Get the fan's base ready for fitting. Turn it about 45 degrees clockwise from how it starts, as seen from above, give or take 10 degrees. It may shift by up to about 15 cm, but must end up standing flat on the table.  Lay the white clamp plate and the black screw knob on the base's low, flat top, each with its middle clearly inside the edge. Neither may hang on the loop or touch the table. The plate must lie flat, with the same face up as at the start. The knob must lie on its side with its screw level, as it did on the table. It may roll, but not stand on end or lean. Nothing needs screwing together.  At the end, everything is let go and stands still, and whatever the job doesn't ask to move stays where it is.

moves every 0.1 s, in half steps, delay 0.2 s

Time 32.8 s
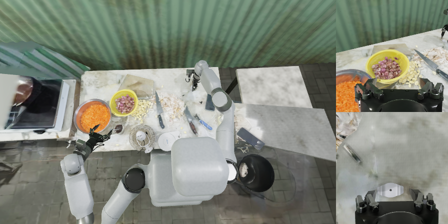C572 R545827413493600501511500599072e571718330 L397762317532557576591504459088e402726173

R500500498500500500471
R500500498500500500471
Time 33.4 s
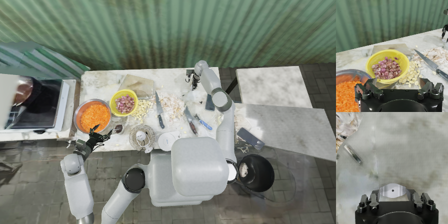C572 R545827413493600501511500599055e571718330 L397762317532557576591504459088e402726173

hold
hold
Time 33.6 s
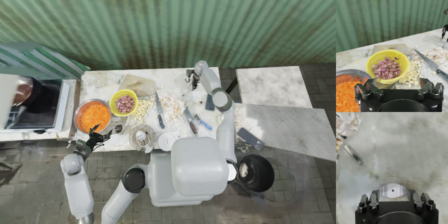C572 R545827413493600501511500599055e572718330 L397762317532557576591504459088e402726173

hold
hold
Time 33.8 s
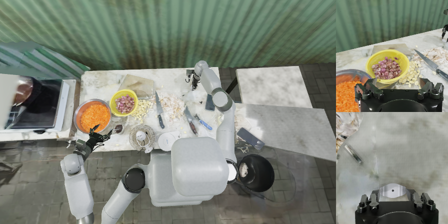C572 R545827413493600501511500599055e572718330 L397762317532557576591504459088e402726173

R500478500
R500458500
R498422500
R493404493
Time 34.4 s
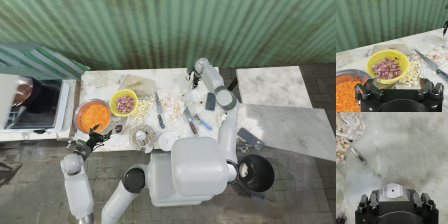C572 R545817412493600501512500599055e576709329 L397762317532557576591504459088e402726173

R431472397498464500490
R428492390498462500490
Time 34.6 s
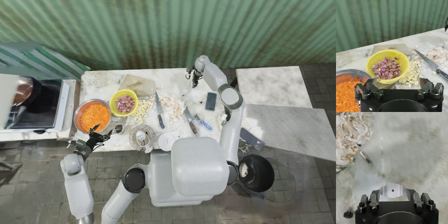C572 R542808408493600501506499600055e580701327 L397762317532557576591504459088e402726173

R427502386498462500490
R428500388500462500490
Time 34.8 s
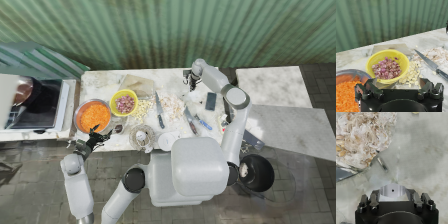C572 R535806398493600500494500600055e585695325 L397762317532557576591504459088e402726173

R430498390500462500490
R430500390498464500490
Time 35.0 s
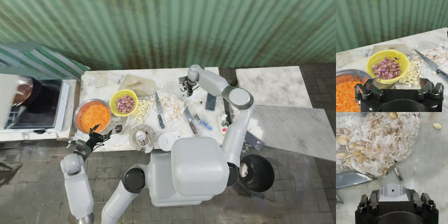C572 R527806387493600499481500598055e587692324 L397762317532557576591504459088e402726173

R430500390498464500490
R430500390500462500490
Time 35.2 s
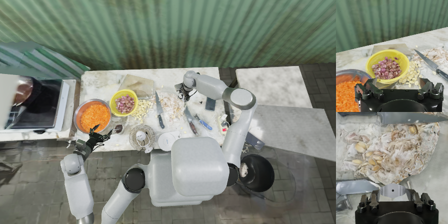C572 R520806376494600498468500595055e587689323 L397762317532557576591504459088e402726173

R432498391500462500490
R434500389500460500490
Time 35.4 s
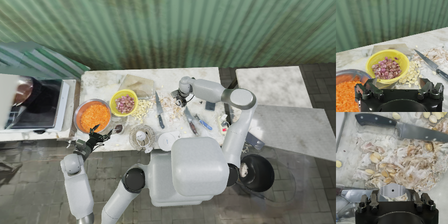C572 R513806365494600497456500590055e586687323 L397762317532557576591504459088e402726173

R437500388500458500490
R441500384500456500490
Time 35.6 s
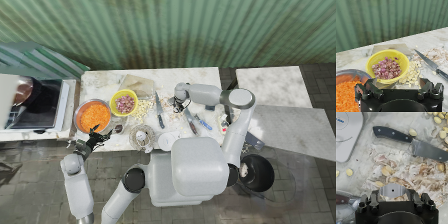C572 R506806354494600496445500583055e584686323 L397762317532557576591504459088e402726173

R449498384500462500490
R456498381500468500490
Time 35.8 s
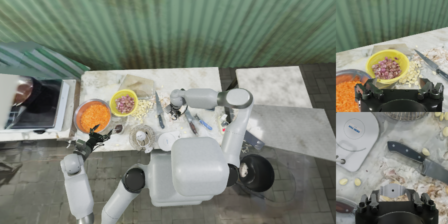C572 R501806345495600496436500577055e581685324 L397762317532557576591504459088e402726173

R463500379500468498490
R470500374500466498490
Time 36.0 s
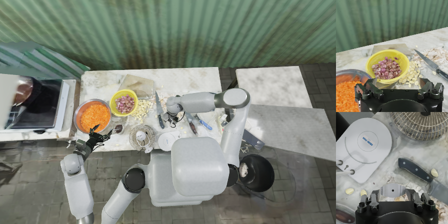C572 R495806330495600495424500565055e577683325 L397762317532557576591504459088e402726173

R475502377500464500490
R479504378498462500490
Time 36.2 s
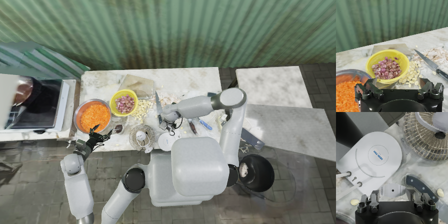C572 R491806318497600495417500556055e572682325 L397762317532557576591504459088e402726173

R485520399498468500490e453526513
R487536420500476500490e458544516
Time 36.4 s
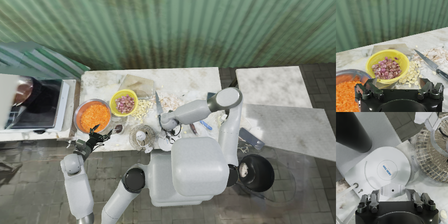C572 R489806305497600494411500545055e567682326 L397762317532557576591504459088e402726173

R493558452498490500490
R497570475
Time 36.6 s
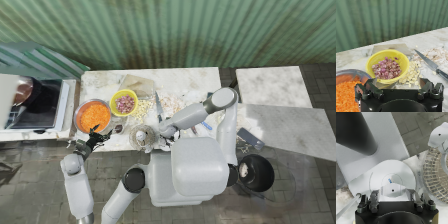C572 R487809296498600495407500536055e562685327 L397762317532557576591504459088e402726173

R503566496
R502552498
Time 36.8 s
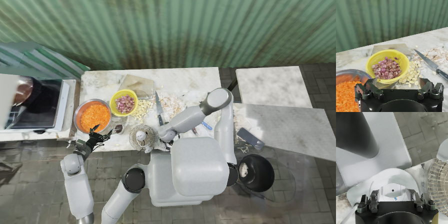C572 R486815291498600494406500533055e559690329 L397762317532557576591504459088e402726173

R502528502e503536507
R502510500e507524504
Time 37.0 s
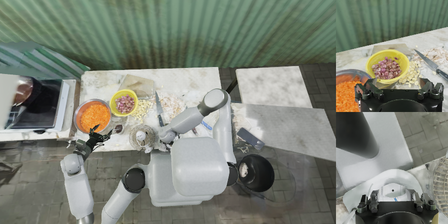C572 R486821291498600493406500533055e557695330 L397762317532557576591504459088e402726173

hold
hold
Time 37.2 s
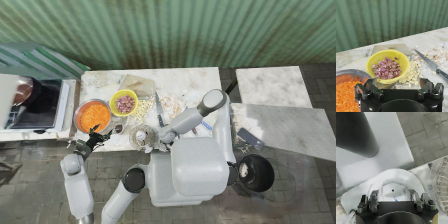C572 R487823291498600494406500533055e557698330 L397762317532557576591504459088e402726173

hold
hold
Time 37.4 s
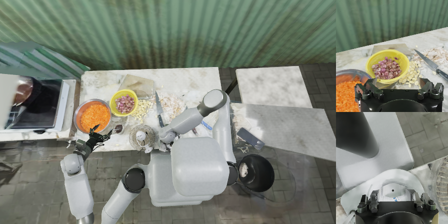C572 R487823291498600493406500533055e558698330 L397762317532557576591504459088e402726173

R500502502500500500515
R500502502500500500515
R500500500500500500512
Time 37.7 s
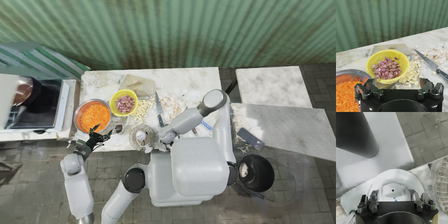C572 R487823291498600493406500533056e558698330 L397762317532557576591504459088e402726173

hold
hold
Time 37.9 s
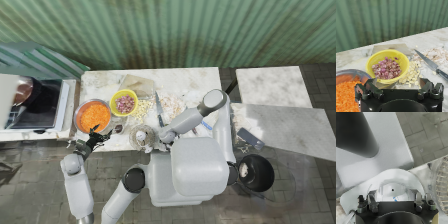C572 R487823291498600494406500533067e558698330 L397762317532557576591504459088e402726173

hold
hold
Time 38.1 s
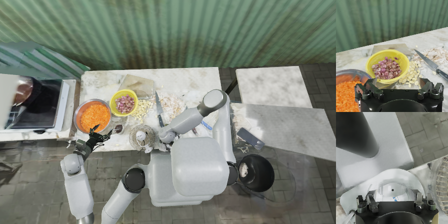C572 R487823291498600494406500533069e558698330 L397762317532557576591504459088e402726173

R500480500
R500458500
R499432506
R500416508
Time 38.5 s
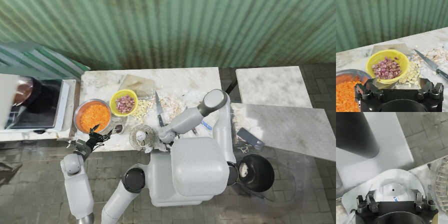C572 R487821291498600493406501533069e559697330 L397762317532557576591504459088e402726173

R504430540502512500469e547466489
R510450565502526500469e557480489
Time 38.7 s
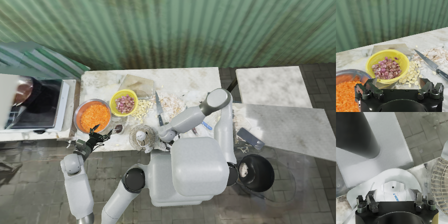C572 R487813291499600493406501533069e561692329 L397762317532557576591504459088e402726173

R513476598502540498478
R516490617502546498494
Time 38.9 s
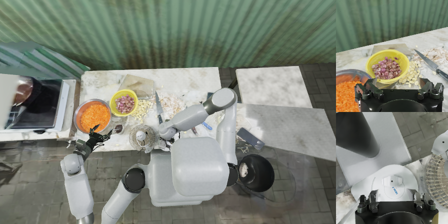C572 R488808294499600493407501536061e565689328 L397762317532557576591504459088e402726173

R528498626502550498500
R537500623502550498500
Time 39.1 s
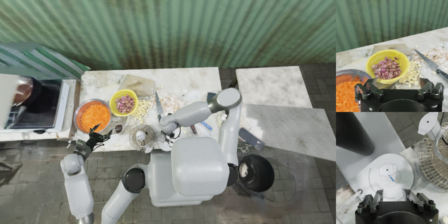C572 R489805306498600494414501552039e572688327 L397762317532557576591504459088e402726173

R553502612503548496500e543488486
R567504607501548496500e542482482
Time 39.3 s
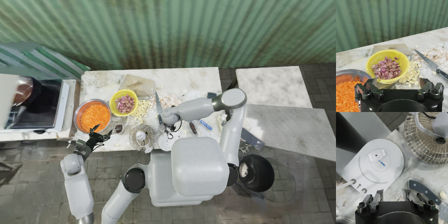C572 R492804319497600495425501566039e577688326 L397762317532557576591504459088e402726173

R582500602503552496500
R591500595502558498500
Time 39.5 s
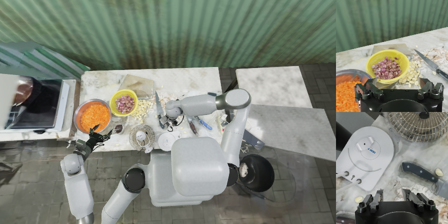C572 R498805330498600496437502578039e582688325 L397762317532557576591504459088e402726173

R599500579502554498500
R603502569502550498500e535454468
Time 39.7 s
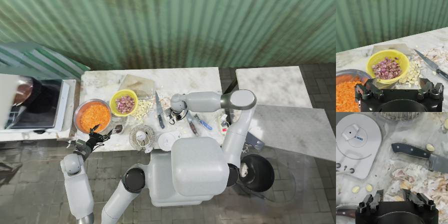C572 R504805338498600497449502586039e586687323 L397762317532557576591504459088e402726173

R607500566503548496500e525446468
R612498571503548494500
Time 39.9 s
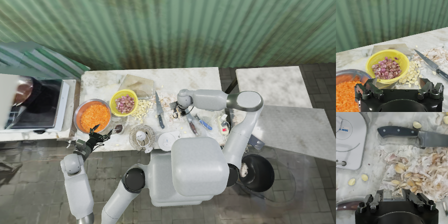C572 R516805347497600497472502596039e594685319 L397762317532557576591504459088e402726173

R613500569503552496500
R609502568503556496500
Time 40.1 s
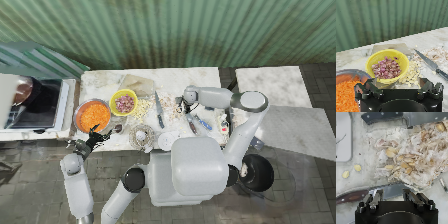C572 R527805354498600498489502599039e596680316 L397762317532557576591504459088e402726173

R607508570503548496500e498474489
R600514571503540496500
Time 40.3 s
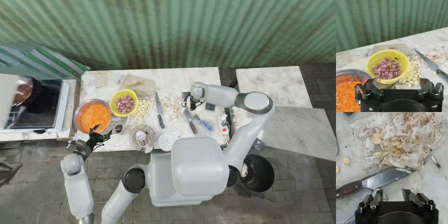C572 R538805360498600499509502600039e599678314 L397762317532557576591504459088e402726173

R583532565503526496500
R568550558502516498500
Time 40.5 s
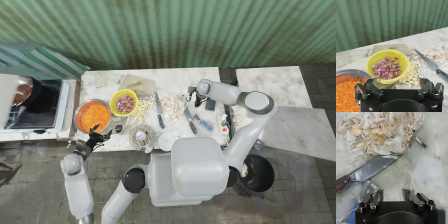C572 R546806365499600499522501598039e599676312 L397762317532557576591504459088e402726173

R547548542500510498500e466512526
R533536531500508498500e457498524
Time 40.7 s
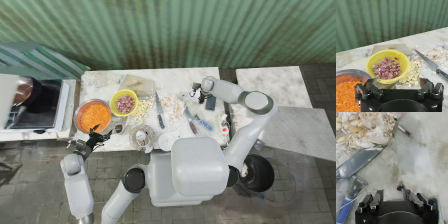C572 R556810374500600500532500595039e599679313 L397762317532557576591504459088e402726173

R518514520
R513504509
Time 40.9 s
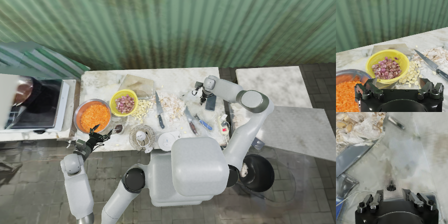C572 R560815377499600500536500593039e597680316 L397762317532557576591504459088e402726173

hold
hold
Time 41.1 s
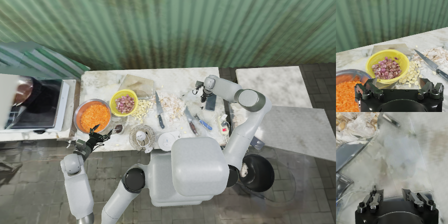C572 R562816378500600500537500593039e595680317 L397762317532557576591504459088e402726173

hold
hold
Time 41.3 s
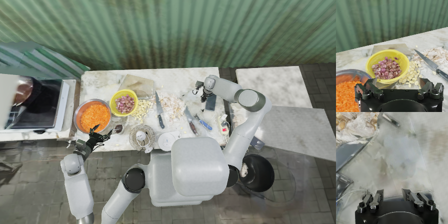C572 R562816379500600500537499593039e595680317 L397762317532557576591504459088e402726173

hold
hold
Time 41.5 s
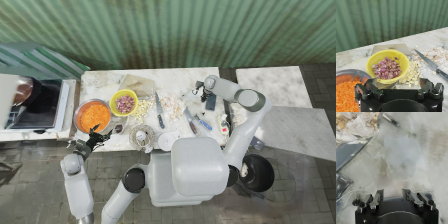C572 R562816379500600500537499593039e594680317 L397762317532557576591504459088e402726173

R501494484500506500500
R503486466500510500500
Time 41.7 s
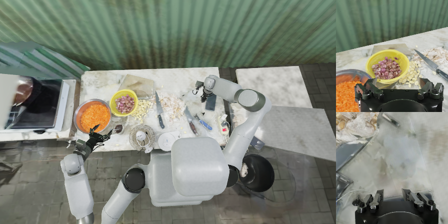C572 R562816379500600501537499593039e595680317 L397762317532557576591504459088e402726173

R505480436498514500500e516458472
R504480419498516502500e517448465
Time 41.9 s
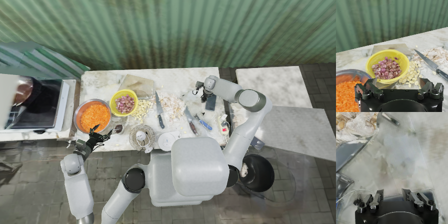C572 R562816378501600501538499592039e595680316 L397762317532557576591504459088e402726173

R510498410498516500500
R509514412498516500500
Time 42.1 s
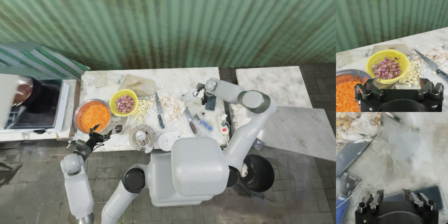C572 R563813370500600501545499589039e598675313 L397762317532557576591504459088e402726173

R504518429496512499500e507484487
R501514451498508500500e484476497
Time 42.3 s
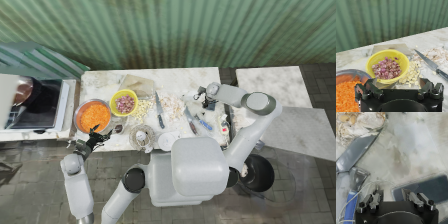C572 R564814362501600501551499586039e600672310 L397762317532557576591504459088e402726173

R502504478
R502500488
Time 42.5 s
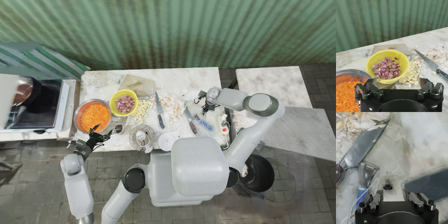C572 R565816356501600499554500584039e601671308 L397762317532557576591504459088e402726173

hold
hold
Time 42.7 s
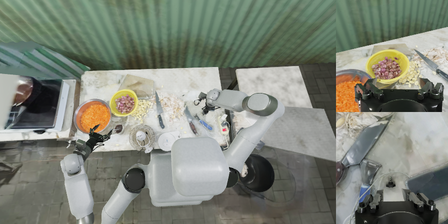C572 R565816354501600499555500584039e600670308 L397762317532557576591504459088e402726173

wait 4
R496522499500498502500
R494544499500494502500
R494554497500494500500e461516533
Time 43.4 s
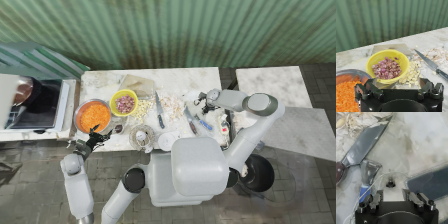C572 R565817354501600500555500584039e600671309 L397762317532557576591504459088e402726173

R492548500502494500500e448508535
R502528498500496498473
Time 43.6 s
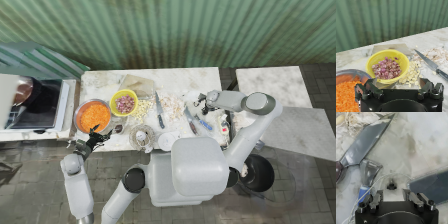C572 R564822354500600500553500585039e599673311 L397762317532557576591504459088e402726173

R507510497498500500473
R502502502500500500481
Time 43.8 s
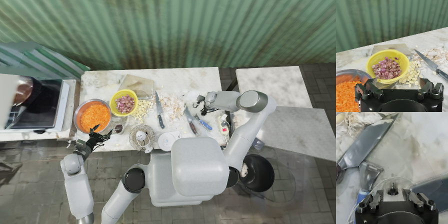C572 R563825354500600500551500586035e594673314 L397762317532557576591504459088e402726173

R502502502500500500491
R500502500500500500491
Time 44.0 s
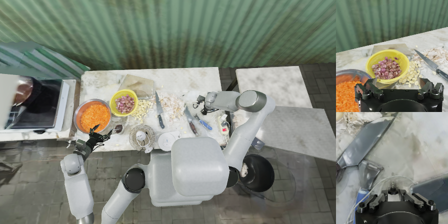C572 R563826354500600500551500586022e593673314 L397762317532557576591504459088e402726173

R500502498500500500491
hold
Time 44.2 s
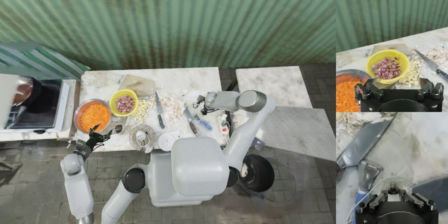C572 R563826354500600500551500586022e594673314 L397762317532557576591504459088e402726173

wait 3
R500478500
R500454500
R490420500e471428470
R479400494e459410459
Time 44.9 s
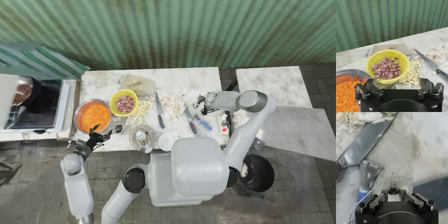C572 R563823353500600500551500586022e593671313 L397762317532557576591504459088e402726173

R454422485500476498490
R436456475500456498490
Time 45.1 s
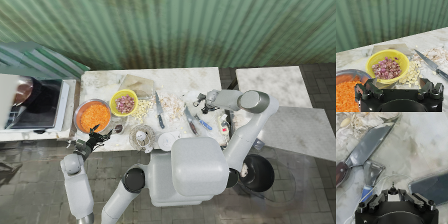C572 R562815353499600500551501586022e591664310 L397762317532557576591504459088e402726173

R406480461500442500490e432470503
R392490458500434502490e431480509
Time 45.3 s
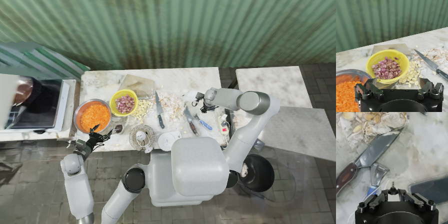C572 R557808351501600500541500591022e586658307 L397762317532557576591504459088e402726173

R385498451498432500490
R381500452500434500490
